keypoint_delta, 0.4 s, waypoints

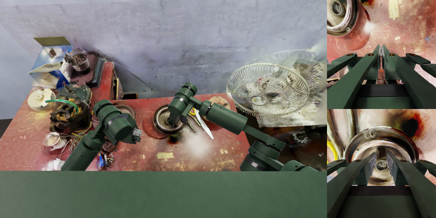R 62 781 395, -9 99 10, -73 1 -69, 27. L -125 722 275, 15 98 10, -16 12 -98, 2. Base. Head 0 58. Camera 811, 0 85 53, 100 0 0

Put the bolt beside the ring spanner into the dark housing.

R500493499503500503496500497 L505501506503499505502500496 B500500500 E500500
